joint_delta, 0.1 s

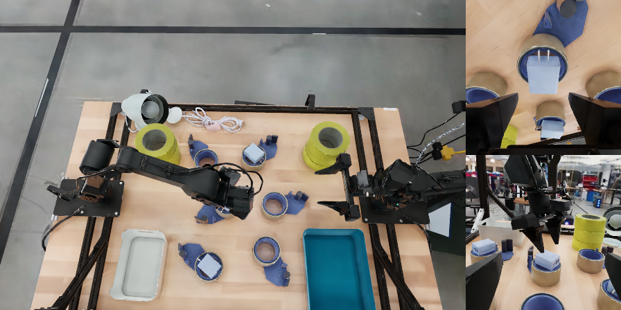R joints 8 3 1 2 4 -3, -17 -216 211, -5 100 0, 100 5 6, 80. L joints -8 113 89 -56 -18 -64, -16 45 111, 29 -20 -94, 56 83 -1, 66. Camera -305 20 1040, 42 1 -91, 2 -100 0

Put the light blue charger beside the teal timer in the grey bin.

L498512480529499492499
